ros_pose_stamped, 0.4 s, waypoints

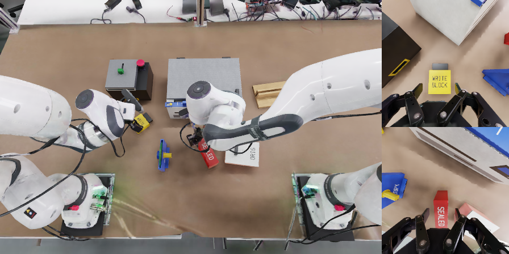R 199 -9 112, -19 -9 -98, 44 -90 0, 71. L 316 320 59, 15 -18 -97, -77 -64 0, 85. Camera -14 35 938, 32 2 -95, 0 -100 -2
right_pose: {position: {x: 0.1990, y: -0.0094, z: 0.1120}, orientation: {x: 0.969, y: 0.222, z: -0.102, w: 0.022}}
right_gripper: {position: 0.0712}
left_pose: {position: {x: 0.3159, y: 0.3197, z: 0.0587}, orientation: {x: 0.900, y: -0.420, z: 0.108, w: 0.048}}
left_gripper: {position: 0.0848}

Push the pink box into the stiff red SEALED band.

right_pose: {position: {x: 0.1975, y: -0.0038, z: 0.0907}, orientation: {x: 0.970, y: 0.219, z: -0.102, w: 0.022}}
right_gripper: {position: 0.0719}
left_pose: {position: {x: 0.3160, y: 0.3199, z: 0.0587}, orientation: {x: 0.900, y: -0.420, z: 0.108, w: 0.048}}
